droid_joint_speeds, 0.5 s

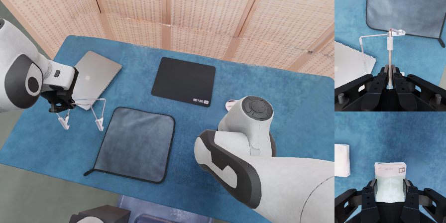R joints 31 7 -17 -147 5 154 132, 436 -146 83, -1 0 -100, -22 97 1, 42. L joints 26 -10 -5 -144 -1 133 58, 415 404 208, -1 0 -100, -99 -16 1, 5. Camera 228 12 786, 38 9 -92, 23 -97 0

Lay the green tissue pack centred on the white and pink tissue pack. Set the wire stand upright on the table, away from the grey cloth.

[-0.23, -0.05, -0.17, -0.08, -0.02, 0.01, -0.24, 0.86, 0.22, -0.33, 0.35, -0.34, 0.14, 0.03, 0.43, 1.00]
